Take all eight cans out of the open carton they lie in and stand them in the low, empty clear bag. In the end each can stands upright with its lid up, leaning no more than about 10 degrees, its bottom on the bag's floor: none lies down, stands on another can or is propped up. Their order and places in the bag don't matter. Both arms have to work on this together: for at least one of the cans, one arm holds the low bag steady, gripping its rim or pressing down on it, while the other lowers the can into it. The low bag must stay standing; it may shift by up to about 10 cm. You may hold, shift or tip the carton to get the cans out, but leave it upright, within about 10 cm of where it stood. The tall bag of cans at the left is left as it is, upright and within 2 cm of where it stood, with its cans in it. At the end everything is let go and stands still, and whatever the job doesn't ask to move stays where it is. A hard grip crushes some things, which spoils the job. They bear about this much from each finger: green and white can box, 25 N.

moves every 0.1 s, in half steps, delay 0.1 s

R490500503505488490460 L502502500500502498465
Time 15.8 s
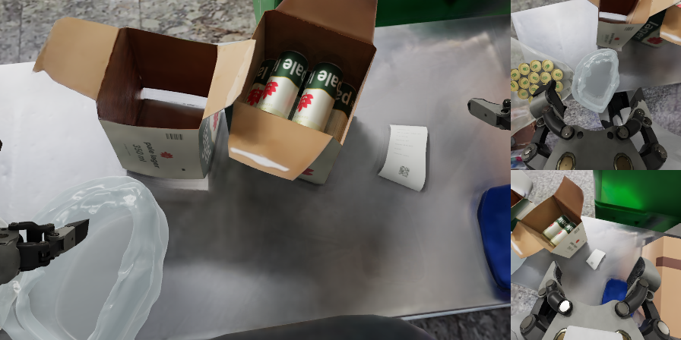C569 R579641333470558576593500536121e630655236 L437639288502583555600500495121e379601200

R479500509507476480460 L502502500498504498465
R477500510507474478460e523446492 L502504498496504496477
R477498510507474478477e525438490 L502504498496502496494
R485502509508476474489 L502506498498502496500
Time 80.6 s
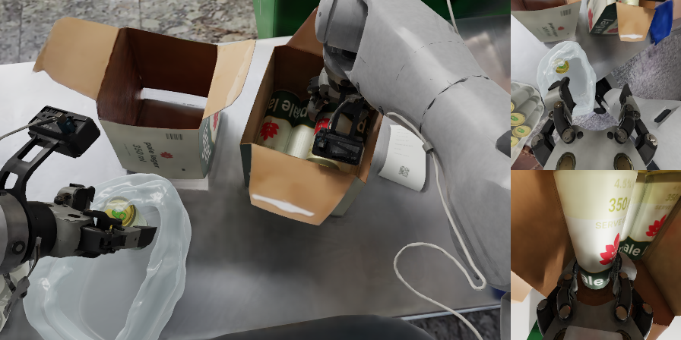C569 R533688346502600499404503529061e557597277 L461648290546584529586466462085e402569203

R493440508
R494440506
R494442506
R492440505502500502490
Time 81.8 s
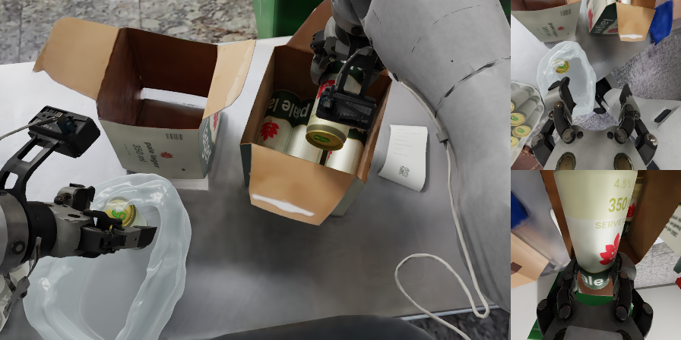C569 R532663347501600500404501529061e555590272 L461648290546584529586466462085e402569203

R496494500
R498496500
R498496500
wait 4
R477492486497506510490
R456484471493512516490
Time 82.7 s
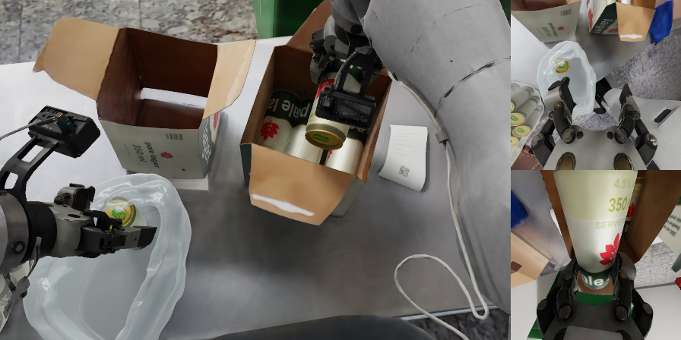C569 R530662347499600500405499530061e554590272 L461648290546584529586466462085e402569203

R448478464489514517490
R448480464489514517490
R448482466489514517490
R450480466489514517490
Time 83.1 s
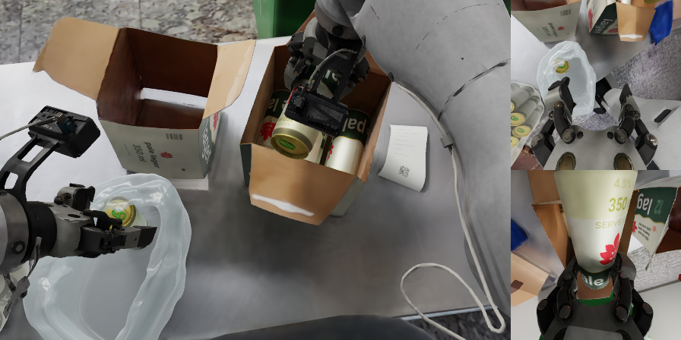C569 R518658339485599492410490541061e555587270 L461648290546584529586466462085e402569203

R450482466489516517490
R450484466489516517490
R450488464489516517490e497482486
R452490465487516519490e495482484
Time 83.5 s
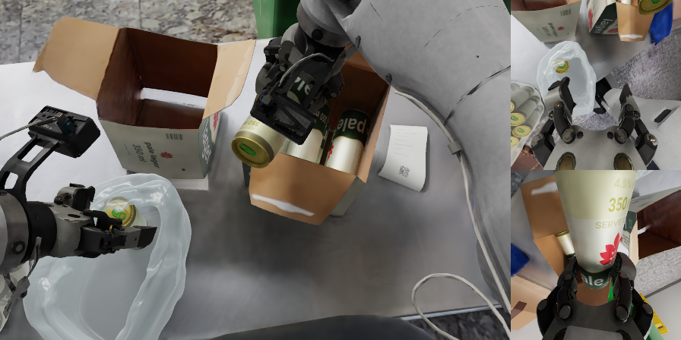C569 R508654333473595487416483551061e556585268 L461648290546584529586466462085e402569203

R456496467487518517490
R456502469487518519490
R454504465485518521490
R454506465485520521490e493484483
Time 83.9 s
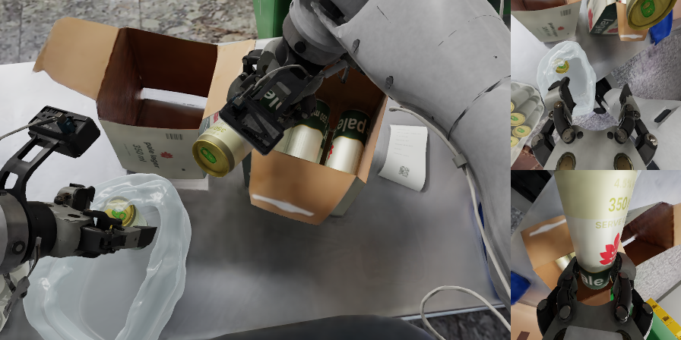C569 R498654326457589483427477564061e556582266 L461648290546584529586466462085e402569203

R454508465484520523490e485482479
R460514469487520519490
R460518467485520521490
R458516467482520523490
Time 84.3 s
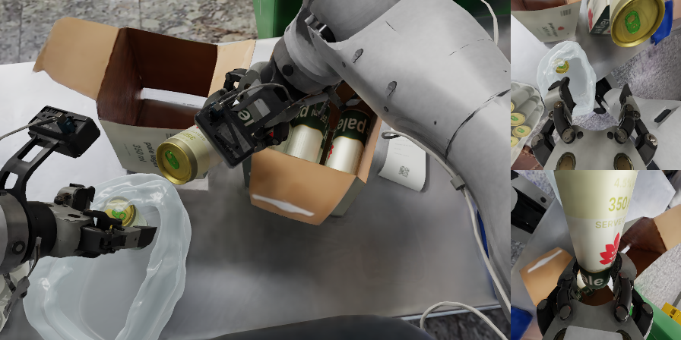C569 R486655319438576482444472578060e555579263 L461648290546584529586466462085e402569203

R458516467483522521490
R458514467485522521490
R456514465484520523490
R456516465482520523490
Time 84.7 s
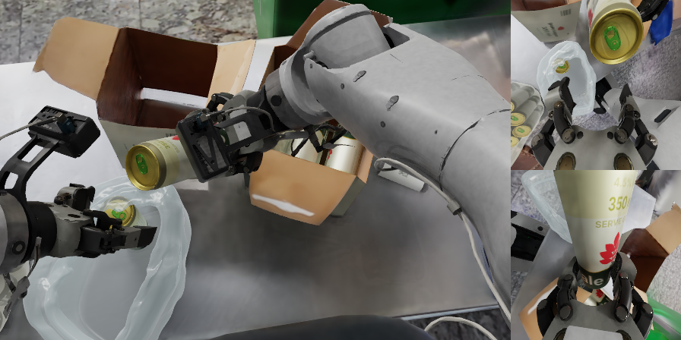C569 R478657314425564485460473587060e554577261 L461648290546584529586466462085e402569203

R459518459485516519490
R463520457487514517490e514502505
R471520454489510511490e516500505
R481516457491506507490
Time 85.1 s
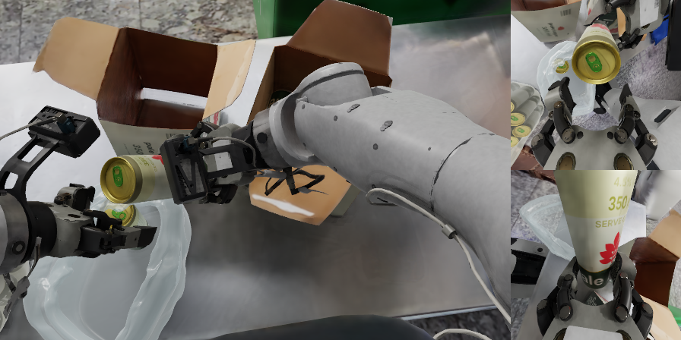C569 R470661306416553490474476594060e555577261 L461648290546584529586466462085e402569203

R487514463496504504490
R490512471
R494512474
R495510480
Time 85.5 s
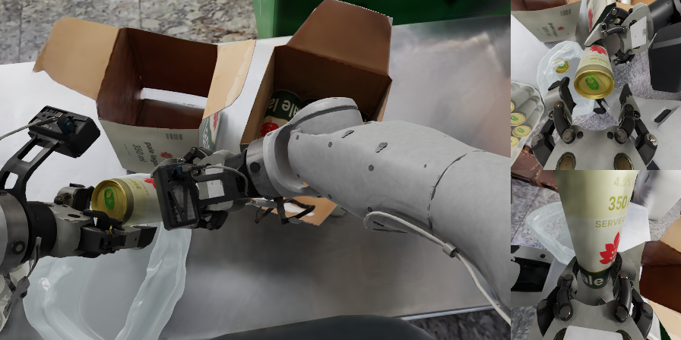C569 R467664299414550491477478595060e555576260 L461648290546584529586466462085e402569203

R495506484
R497504486e508502505
R497506488e510502505
R497504488
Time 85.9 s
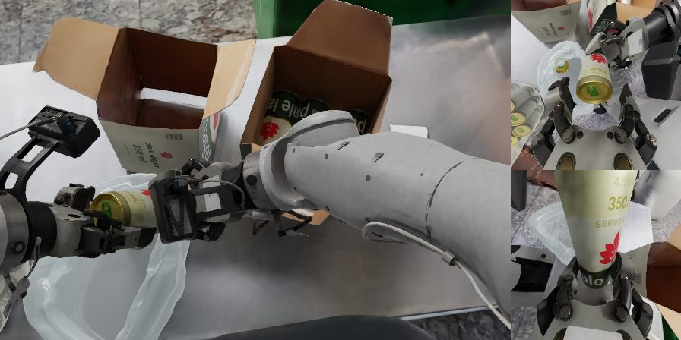C569 R466665297414551491477478595060e555576260 L461648290546584529586466462085e402569203

R497506486
R499504490
R498502496
hold
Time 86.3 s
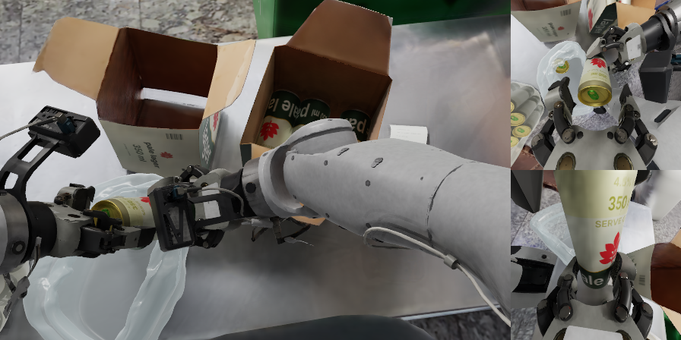C569 R466666295414550490477478595060e555576260 L461648290546584529586466462085e402569203

hold
hold
L496504500502500500460
L494506500502500498460
L496504500500500498460
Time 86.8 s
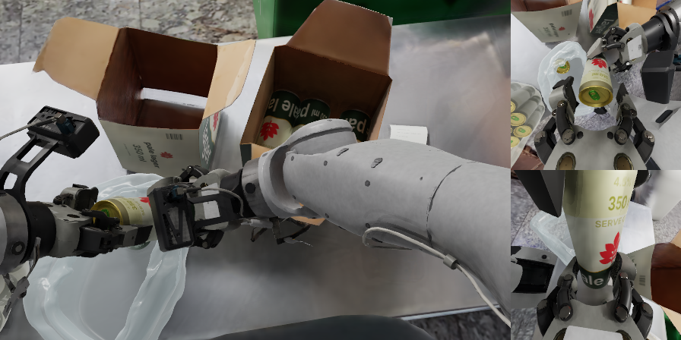C569 R466666295414550490477478595060e555576260 L460648290546584529586467462061e401569203

L500500500500498498472
L500500500500498500472
L500500500500498500472
R500498500500500500518
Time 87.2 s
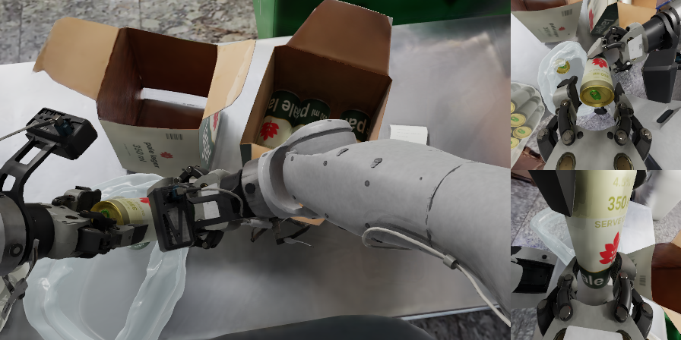C569 R466666295414550490477478595060e555576260 L460648290546584530586466462061e401570202

R500498500500500500518
R500500500500500500515
hold
hold
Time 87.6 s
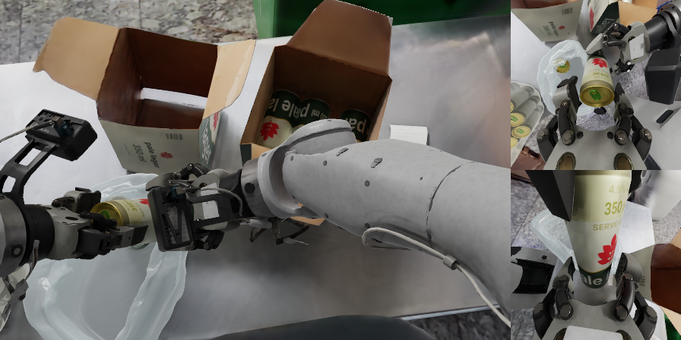C569 R466666295414550490477478595077e555576260 L460649290546584530586466463061e401570202

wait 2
R508492501
R516484501 L500500502498498502490
R518480501 L500502506491490507490
R518478501 L499506510485482513490
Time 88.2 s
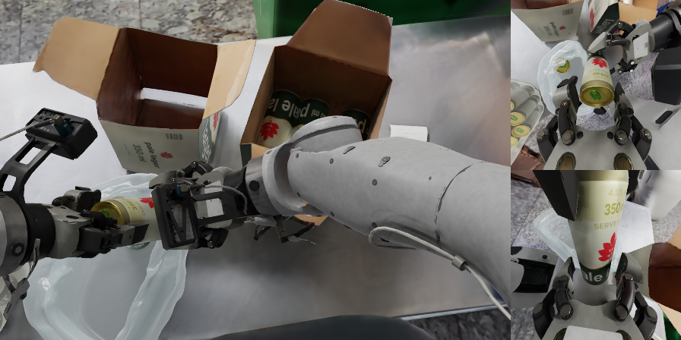C569 R468663295414550490477478595077e557575259 L460649290543585529588467467061e404568204

R516478501 L501508512481478515490
R516478503 L503508514481476517490
R518480503e526494496 L501508514481476519490
R518482503500498500500e526494496 L503508514481476517490
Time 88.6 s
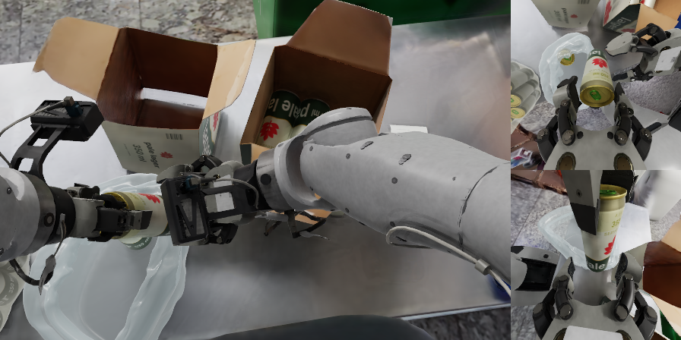C569 R471660296414550490477478595077e560573257 L460650293530592524595473485061e412563209

R518484505502496498481 L503508514479474517490
R517488511504494494481 L501508514479476517490
R519492517507494492489 L501508514481476517490
R519496519507494490500 L501508512481476517490
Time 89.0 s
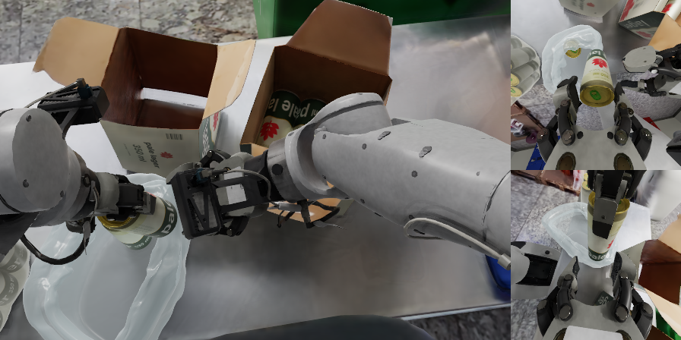C569 R474657297416553488473478594060e563572256 L460651295514598514599484507061e424560218

R519498519507492490500 L503510510483476515490
R519500521509490491500e509506509 L503512512485476513490
R517500521507492490500e511508511 L501516508487476509490
R517500521505492490500 L502520506489476507490
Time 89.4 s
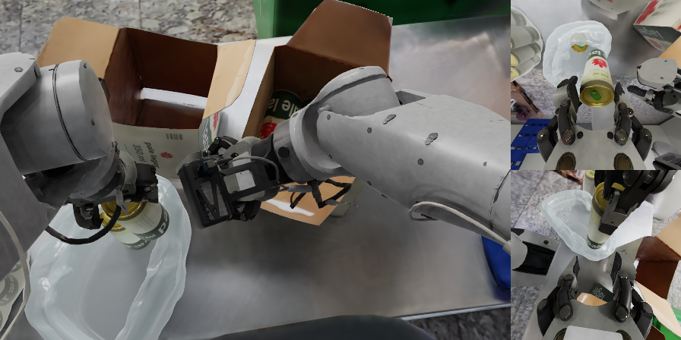C569 R479657301421559486465475590059e564572257 L460653297503600505597496526061e434560225

R517500519507492490500 L500524502492476503490
R517500519507492490500 L498526502496476502490
R519500519507490490500 L498526500498476502490
R517500519507490490500 L498528496498478500490
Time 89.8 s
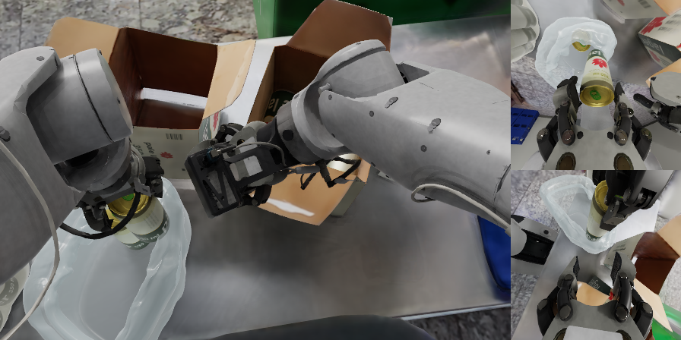C569 R482657304426566484457474587059e564573258 L461657299500600501590499543061e438561230

R517500519507492490500 L498530496498478500490
R519500519507492490500 L496528496498476500490e532500506
R519502519507492490500 L498528496498478500490e544498505
R517502521507492490500 L494526498498478504490
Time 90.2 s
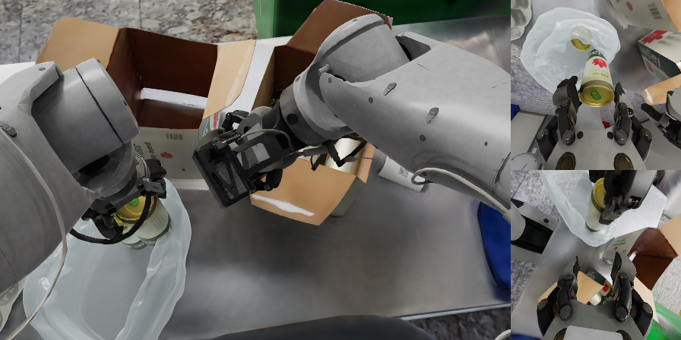C569 R487657309433572482449473582059e564575260 L461663298501600501581499559061e441561231

R517500519507492490500 L496526498498476502490
R517500519507490490500 L498528496498476500490
R517500517507490490500 L496530494498476500490e542504505
R515500519507492490500e480504503 L496530494498476502490e552504506
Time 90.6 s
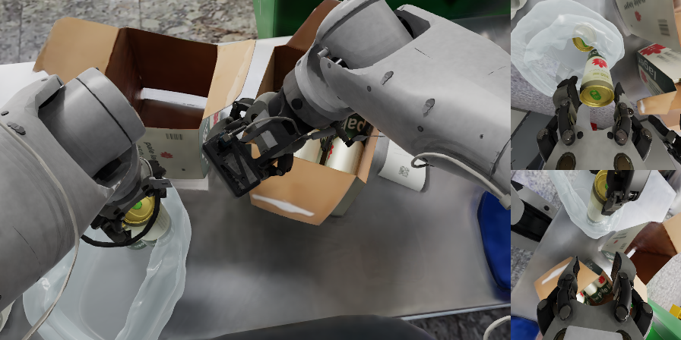C569 R491658312439577482443473577059e563576261 L461668299501600501571498571061e445562233

R515500517507492490500e476502500 L492526497498480504490
R519504519507490488500 L494526498498482502490
R519502519505490490500 L496528496498488500490
R517502519507492490500 L496528496498492502490e523508512
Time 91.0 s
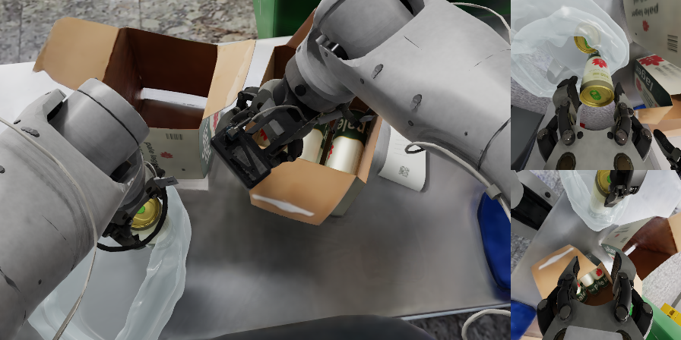C569 R494658316446582481436474572059e561577262 L461673298500600501560499580061e452563234

R515502517507492490500e468502498 L498528498e521510511
R515502517507490490500e462502495 L496528496
R521506519509490487500 L498528496
R519506519507492488500 L498530496
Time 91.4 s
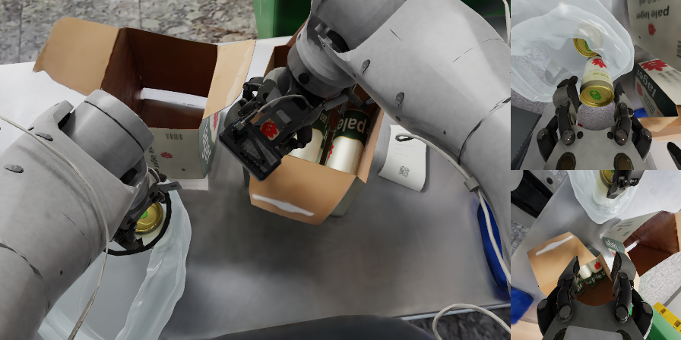C569 R498658320453587482429476567059e557578262 L461678298499600501558500581061e455564237

R517506519507492490500 L498530496
R517506519507492490500e472508502 L498528496
R517506517507492488500e468508500 L498528496
R521508519507490486500 L498528496e487510517
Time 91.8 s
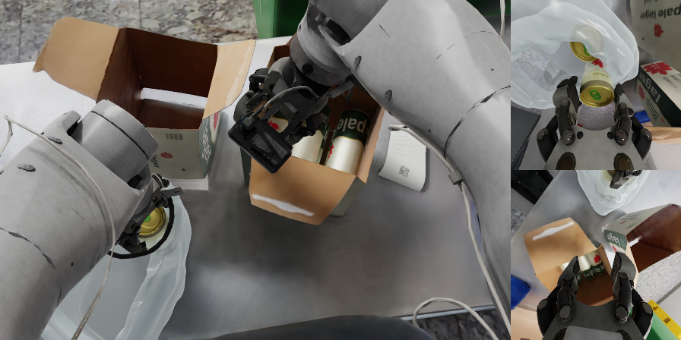C569 R503659324462591484423478560059e553580263 L461684299499600501558500581061e455567240

R517506517507490488500 L498530496e483510517
R517506519507492490500 L502528494
R515504517507490490500 L502528494
R517506519507490490500 L500528496
